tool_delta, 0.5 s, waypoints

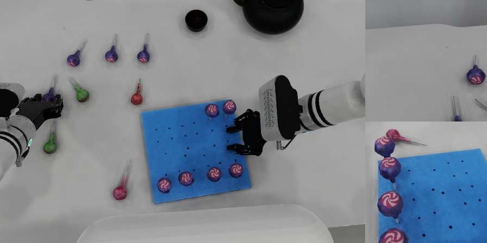R 102 750 223, -59 81 1, 1 -1 100, 31. L -286 756 311, 3 71 70, 100 0 -4, 36. Camera 774, 0 94 33, 100 0 0

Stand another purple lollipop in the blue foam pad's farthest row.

R497498500501499500499 L502501502500500500477
